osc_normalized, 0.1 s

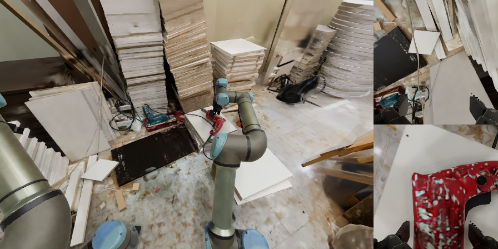R 798 -210 212, 0 0 -100, -75 67 0, 87. L 265 685 562, 46 -2 -89, 1 100 -2, 88. Camera -73 -12 987, 70 2 -71, 5 -100 2

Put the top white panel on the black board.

[-0.062, -0.053, 0.070, 0.001, -0.002, 0.027, -1.00, 0.000, 0.000, 0.000, 0.000, 0.000, 0.000, -1.00]
